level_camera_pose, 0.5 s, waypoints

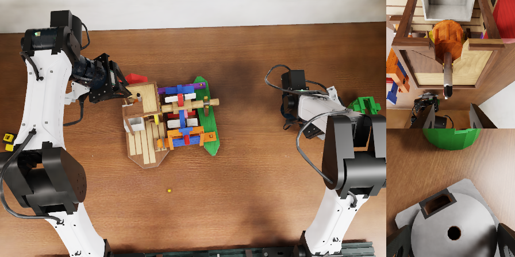R 382 880 380, 67 74 12, 27 -10 -96, 69. L -167 698 386, 51 85 13, -21 -2 98, 30. Camera 914, 0 93 37, 100 0 0
R595720345567574512527490404069 L458674346551585513479498598030

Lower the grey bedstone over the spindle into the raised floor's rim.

R584701355558576530550496413028 L445667346560574532479476595031
